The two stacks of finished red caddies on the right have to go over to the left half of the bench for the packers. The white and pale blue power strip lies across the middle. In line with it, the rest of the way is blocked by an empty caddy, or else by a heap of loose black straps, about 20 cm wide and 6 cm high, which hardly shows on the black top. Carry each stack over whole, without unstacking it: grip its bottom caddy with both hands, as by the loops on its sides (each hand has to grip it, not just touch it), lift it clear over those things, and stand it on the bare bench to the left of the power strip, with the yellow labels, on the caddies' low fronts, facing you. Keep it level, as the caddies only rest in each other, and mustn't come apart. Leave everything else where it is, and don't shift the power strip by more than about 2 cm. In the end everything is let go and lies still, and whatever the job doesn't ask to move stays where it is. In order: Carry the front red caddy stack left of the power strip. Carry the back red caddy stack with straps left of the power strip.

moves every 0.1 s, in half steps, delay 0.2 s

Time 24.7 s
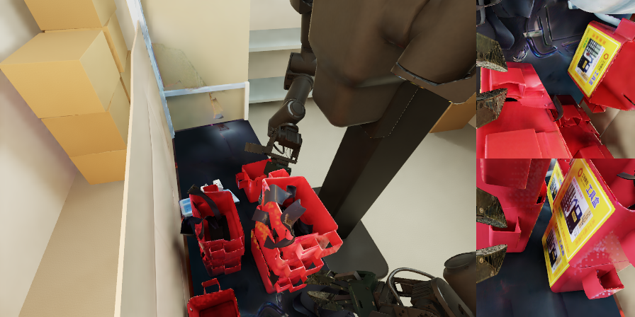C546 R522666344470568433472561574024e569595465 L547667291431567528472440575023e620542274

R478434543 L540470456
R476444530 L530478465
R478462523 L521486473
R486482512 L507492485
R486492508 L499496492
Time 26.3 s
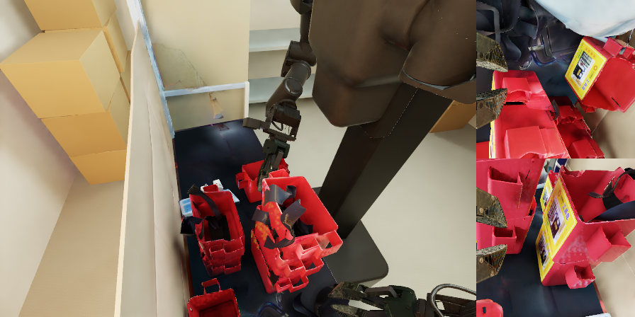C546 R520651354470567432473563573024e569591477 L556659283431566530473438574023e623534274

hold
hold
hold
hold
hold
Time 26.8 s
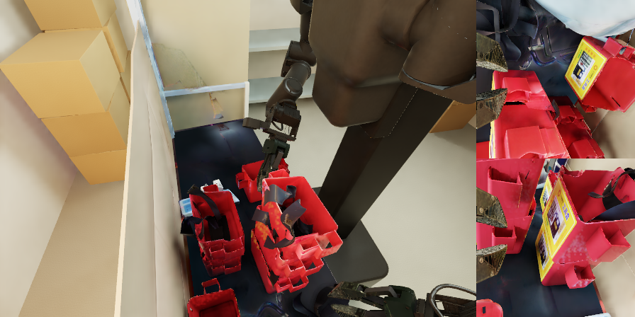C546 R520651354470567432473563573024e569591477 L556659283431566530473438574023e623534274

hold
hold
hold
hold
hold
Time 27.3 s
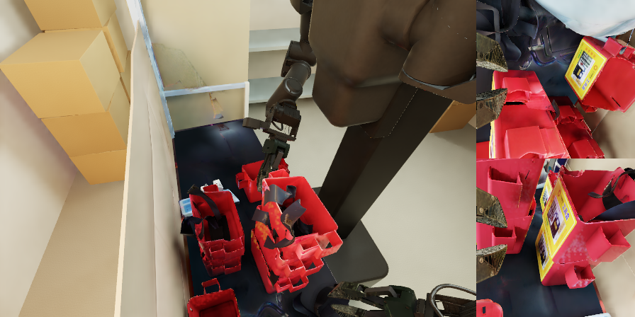C546 R520651354470567432473563573024e569591477 L556659283431566530473438574023e623534274

hold
hold
hold
hold
hold
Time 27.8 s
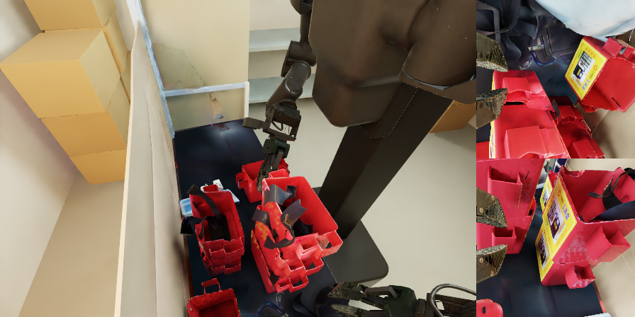C546 R520651354470567432473563573024e569591477 L556659283431566530473438574023e623534274

done
